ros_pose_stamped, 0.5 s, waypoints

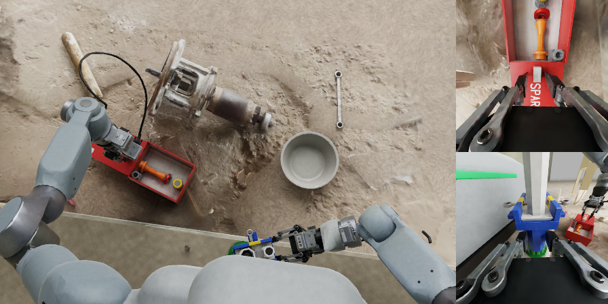R 139 -34 222, -33 90 -30, 94 35 2, 34. L 368 366 72, -5 -17 -98, -95 33 -1, 35. Camera 100 44 1551, 21 3 -98, 14 -99 0
right_pose: {position: {x: 0.1393, y: -0.0338, z: 0.2218}, orientation: {x: -0.455, y: -0.666, z: -0.344, w: 0.481}}
right_gripper: {position: 0.0340}
left_pose: {position: {x: 0.3683, y: 0.3660, z: 0.0720}, orientation: {x: 0.578, y: -0.811, z: 0.055, w: 0.071}}
left_gripper: {position: 0.0345}

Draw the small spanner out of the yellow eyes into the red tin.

right_pose: {position: {x: 0.1392, y: -0.0338, z: 0.2220}, orientation: {x: -0.455, y: -0.665, z: -0.344, w: 0.482}}
right_gripper: {position: 0.0000}
left_pose: {position: {x: 0.3628, y: 0.3566, z: 0.1177}, orientation: {x: 0.560, y: -0.823, z: 0.054, w: 0.083}}
left_gripper: {position: 0.0350}
